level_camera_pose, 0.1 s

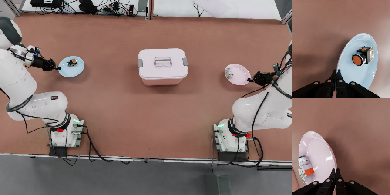R 756 1052 599, -55 77 32, 64 64 -42, 4. L -614 1054 682, 64 76 14, 73 -65 20, 4. Camera 1118, 2 92 40, 100 -2 0
R689763400445577532564564458004 L347764420564576514573435520004

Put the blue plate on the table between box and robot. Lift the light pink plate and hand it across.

R682760399442576530568565465000 L357762417565575506575434508000
